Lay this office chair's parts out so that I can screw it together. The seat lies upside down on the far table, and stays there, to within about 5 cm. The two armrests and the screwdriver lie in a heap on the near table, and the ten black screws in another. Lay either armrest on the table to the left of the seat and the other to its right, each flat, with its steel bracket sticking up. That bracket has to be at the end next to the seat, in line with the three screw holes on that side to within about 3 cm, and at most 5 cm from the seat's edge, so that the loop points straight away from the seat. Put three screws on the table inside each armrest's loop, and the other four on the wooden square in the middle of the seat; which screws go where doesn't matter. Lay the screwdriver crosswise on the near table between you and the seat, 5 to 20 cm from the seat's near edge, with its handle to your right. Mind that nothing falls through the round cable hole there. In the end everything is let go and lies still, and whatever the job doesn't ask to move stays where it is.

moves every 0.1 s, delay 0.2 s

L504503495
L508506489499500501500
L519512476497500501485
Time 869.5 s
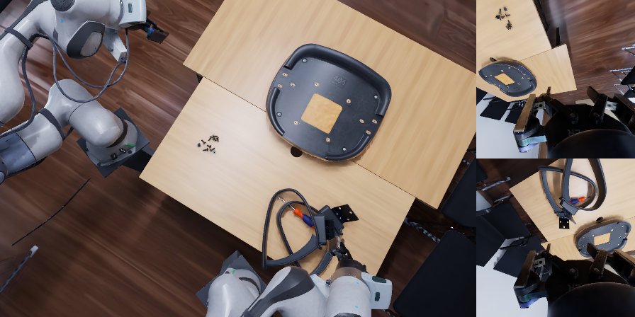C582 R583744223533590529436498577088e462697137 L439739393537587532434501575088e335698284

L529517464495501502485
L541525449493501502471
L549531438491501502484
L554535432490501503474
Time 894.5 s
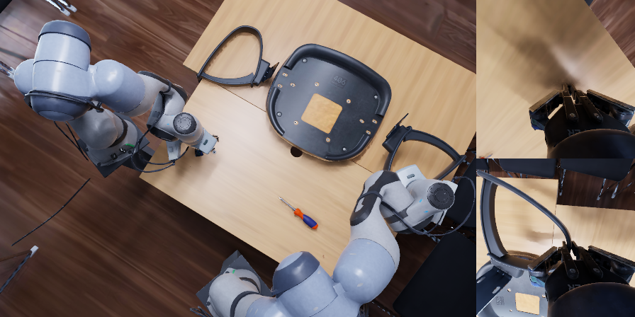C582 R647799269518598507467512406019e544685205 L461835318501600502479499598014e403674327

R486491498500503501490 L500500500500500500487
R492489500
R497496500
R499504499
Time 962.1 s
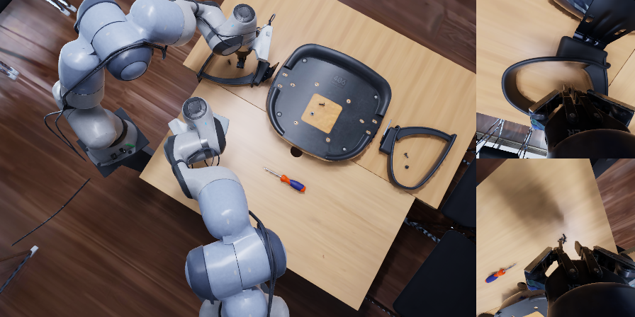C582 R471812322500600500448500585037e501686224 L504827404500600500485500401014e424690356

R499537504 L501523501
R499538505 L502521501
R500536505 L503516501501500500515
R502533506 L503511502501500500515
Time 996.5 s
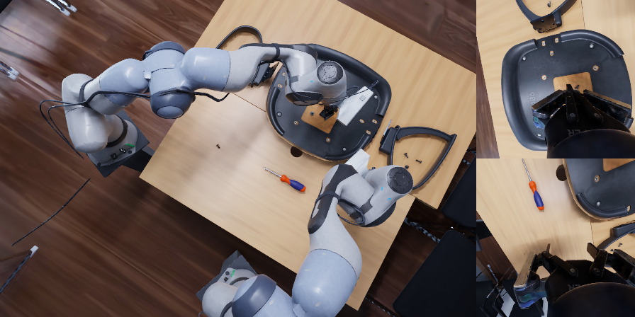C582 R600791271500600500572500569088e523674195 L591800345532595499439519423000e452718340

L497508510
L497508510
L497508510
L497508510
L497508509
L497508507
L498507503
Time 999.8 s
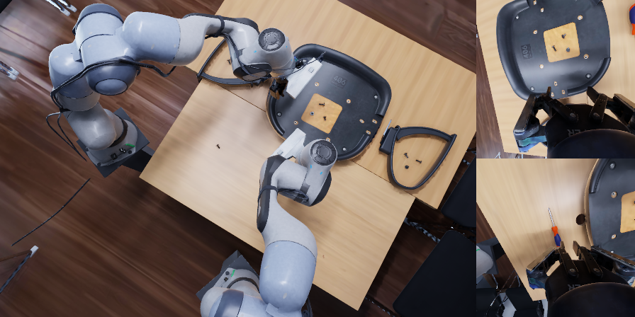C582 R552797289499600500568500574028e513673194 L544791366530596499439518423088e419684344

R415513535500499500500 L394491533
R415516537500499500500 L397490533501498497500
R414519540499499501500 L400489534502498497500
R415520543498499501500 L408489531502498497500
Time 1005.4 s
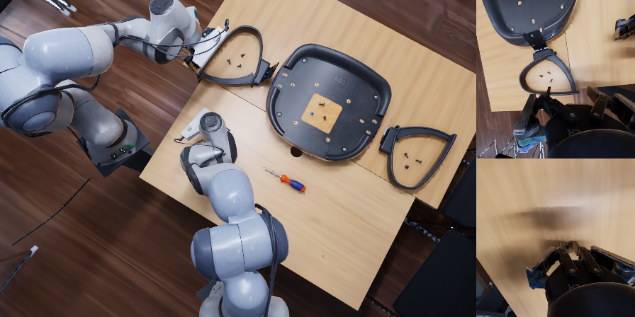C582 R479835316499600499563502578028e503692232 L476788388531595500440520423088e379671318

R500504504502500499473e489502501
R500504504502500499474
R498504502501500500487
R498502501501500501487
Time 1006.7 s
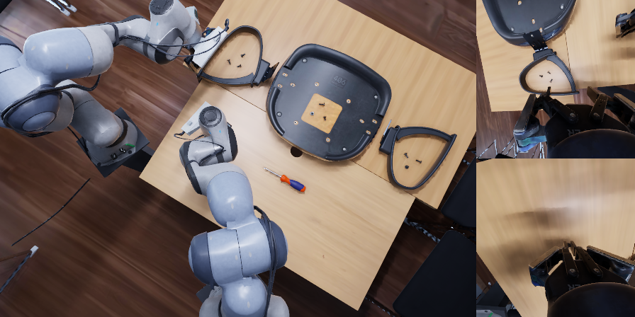C582 R484825320502600500564499577014e503689229 L476788388531595500440520423088e379671318

R579456517500504503490
R579467520500504503490
R579480522501504504490
R578490525501504504490
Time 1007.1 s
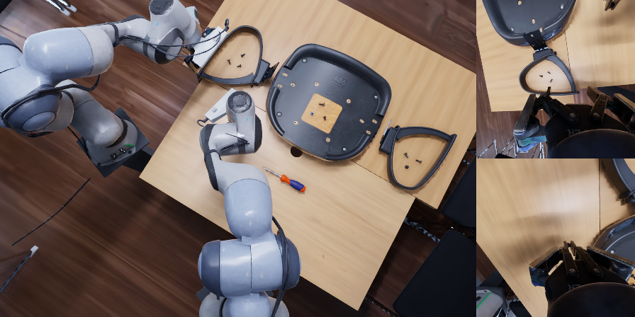C582 R508809326503600500568498573014e509685223 L476788388531595500440520423088e379671318

R579498528500504504490
R580503532500504504490
R580504535500504504490
R581503537501504504490
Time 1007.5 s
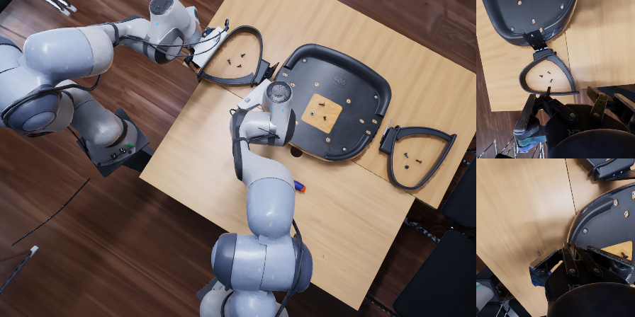C582 R535803332503600500573498569014e516687225 L476788388531595500440520423088e379671318

R581498538501503504490
R580494538501503504490
R575490538501503504490
R569488537502502504490
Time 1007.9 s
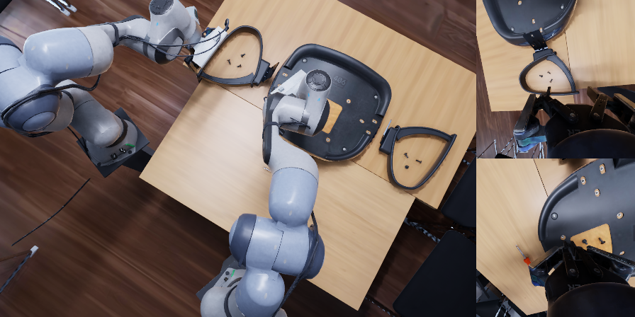C582 R561803339503600499577498564014e524696233 L476788388531595500440520423088e379671318

R558493535502501503490
R549499533503500503490
R532513528503499503490
R519525524503498503490
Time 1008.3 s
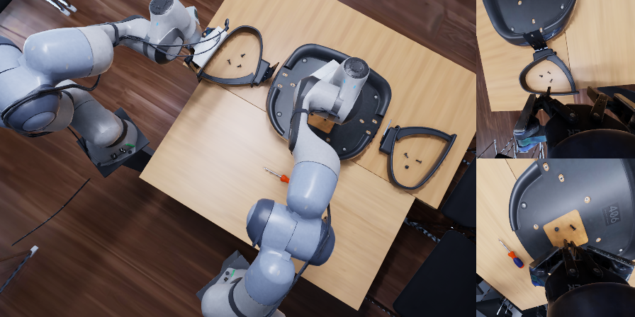C582 R584799346502600498581500559014e534708240 L476788388531595500440520423088e379671318

R507527519502497502490
R499524515502496502490
R496513513502496502490
R495503512503496502490
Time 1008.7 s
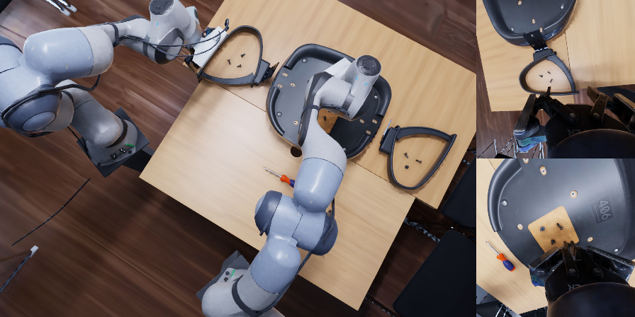C582 R592806349502600498582500557014e538719245 L476788388531595500440520423088e379671318

R495497511503496502490
R495496510503496502490
R494497509503496502490
R494498508503496502490
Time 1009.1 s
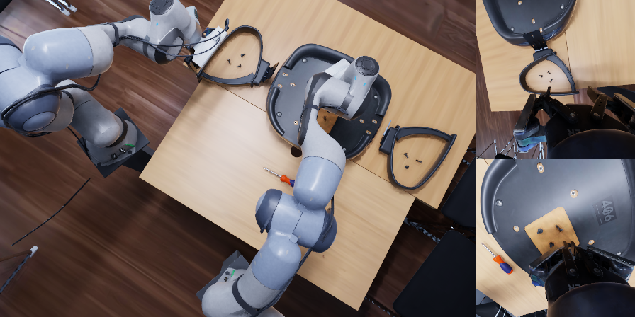C582 R592808350502600498582500557014e539722246 L476788388531595500440520423088e379671318

R493499508502496502490
R494499508502496502490
R494499508502496502490
R494499508502496502490
R493499508502496502490
R493499507502496502490
R495499506502497502490
R496500505502498501490
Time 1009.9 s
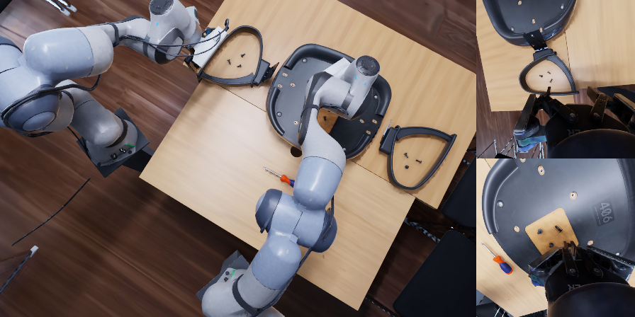C582 R592808351501600499581500558014e539722246 L476788388531595500440520423088e379671318

R496500505
R496500505
R496500505
R496500505
R498500504
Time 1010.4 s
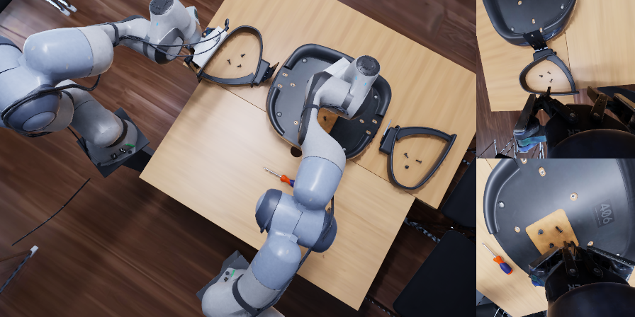C582 R591808351500600499581500558014e539722246 L476788388531595500440520423088e379671318

R499500503
hold
hold
hold
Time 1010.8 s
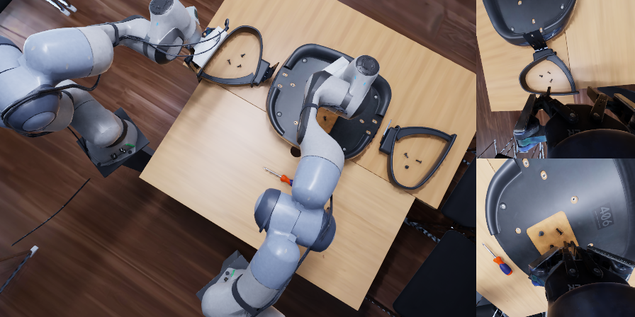C582 R591808352500600500580500559014e538722246 L476788388531595500440520423088e379671318

hold
hold
hold
hold
hold
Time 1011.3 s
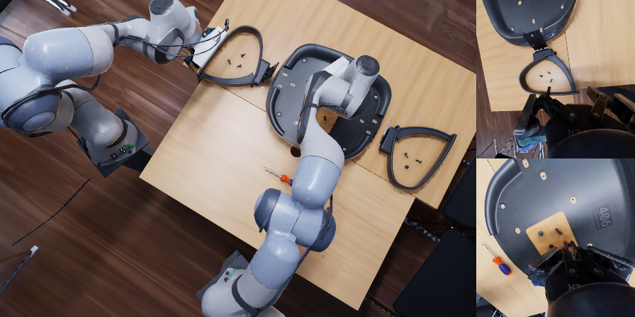C582 R591808353500600500580500560014e538722246 L476788388531595500440520423088e379671318

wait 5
R500506500
R500513500
R500517500
R500519500
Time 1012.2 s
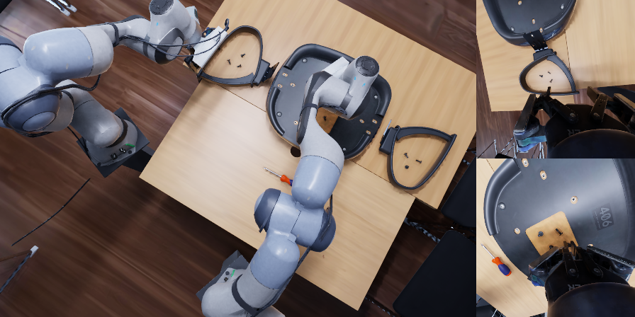C582 R591809352500600500580500560014e538722246 L476788388531595500440520423088e379671318

R500516501
R500513501
R500507501500499500515
R500504501500499500515
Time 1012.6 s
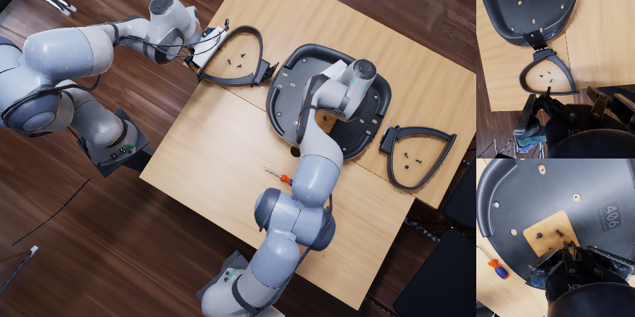C582 R591814352500600500580500560014e538723247 L476788388531595500440520423088e379671318

R500501502500500500515
R500501502500500500506
R500493502
R500486502
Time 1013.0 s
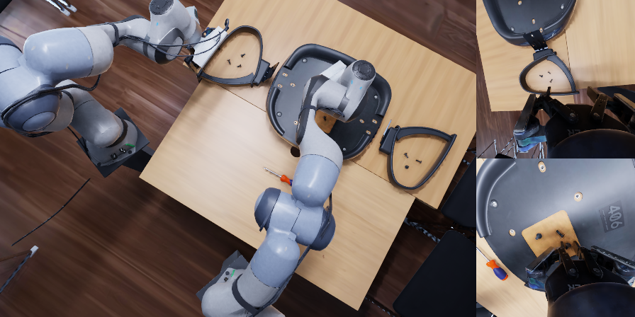C582 R591815352500600500580500560029e538724247 L476788388531595500440520423088e379671318

R501468498500500500506
R501452494500500500506
R503448473499500501536
R505449455499500501530
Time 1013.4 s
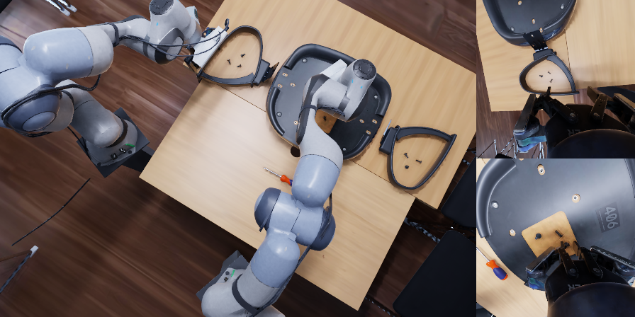C582 R591812353501600501580499560031e538722246 L476788388531595500440520423088e379671318

R507460428498500502540
R508470408498500502539
R507476395499500503526
R504478389499500503513
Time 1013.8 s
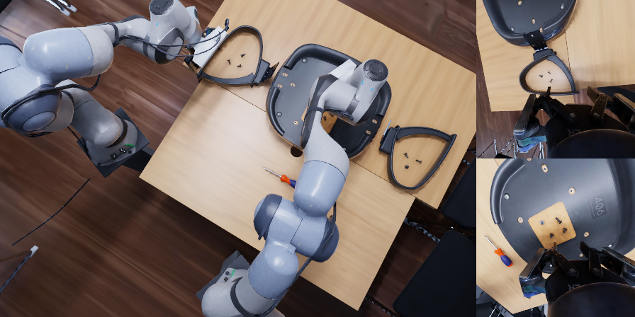C582 R596799344502600501580498560069e537710240 L476788388531595500440520423088e379671318

R501478390
R498478394
R496479405
R496481415
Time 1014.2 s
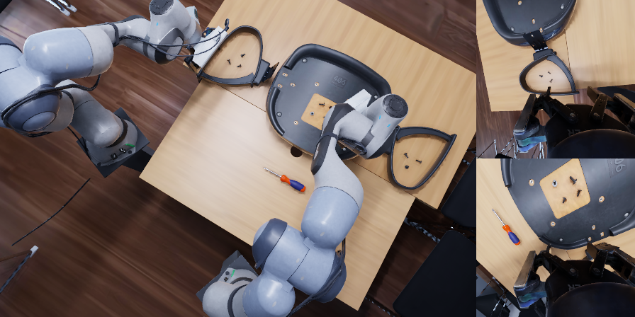C582 R603793315500600500581500559088e535691223 L476788388531595500440520423088e379671318

R495484431
R496486444
R495489461
R496491473
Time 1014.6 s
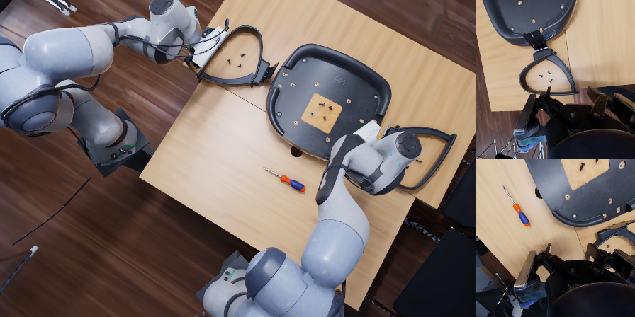C582 R605789290499600500581501559088e530681208 L476788388531595500440520423088e379671318

R495493485
R496495492
R497495496
R497495498
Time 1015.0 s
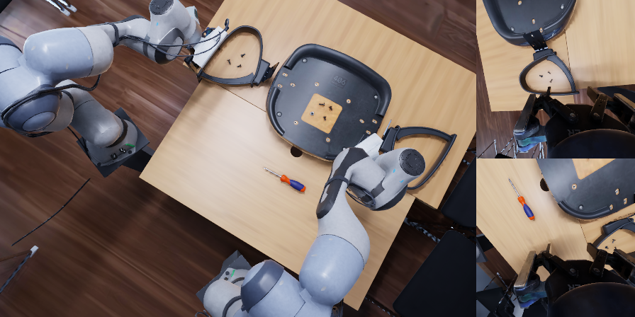C582 R605787282498600500581501559088e528678202 L476788388531595500440520423088e379671318

R498494498
R498494498
R498494498
R498494498
R498494498
R498494498
R498495498
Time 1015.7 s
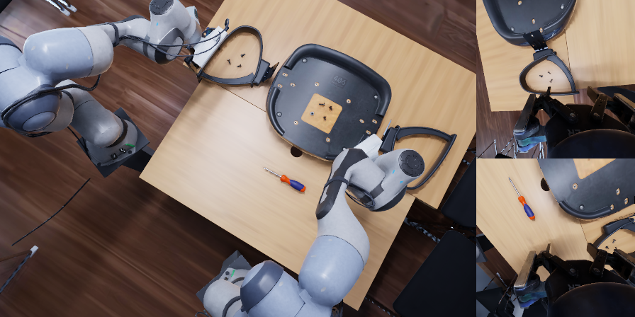C582 R605787281498600501581501559088e527677202 L476788388531595500440520423088e379671318

R499497498
hold
hold
R501502500
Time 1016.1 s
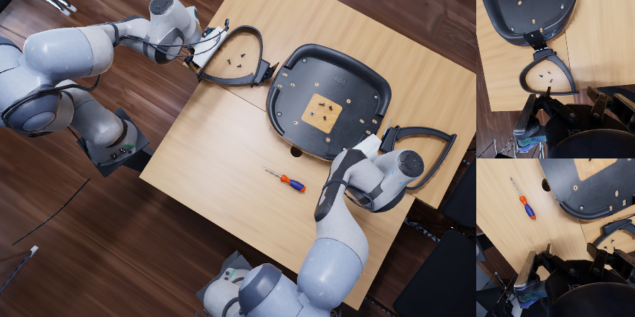C582 R604786281499600501580500560088e527677201 L476788388531595500440520423088e379671318

hold
hold
hold
hold
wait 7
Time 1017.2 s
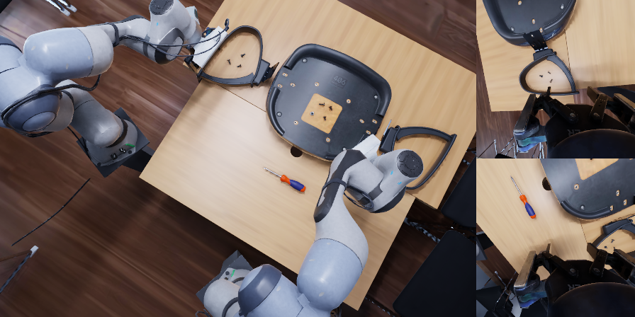C582 R604786281499600500580500560088e526677200 L476788388531595500440520423088e379671318

hold
hold
hold
hold
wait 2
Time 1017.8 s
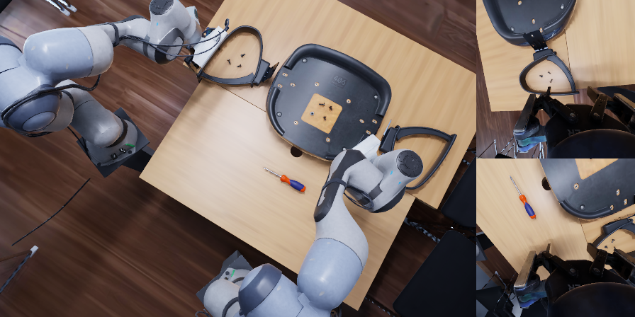C582 R604786281499600500580500560088e527677201 L476788388531595500440520423088e379671318

done
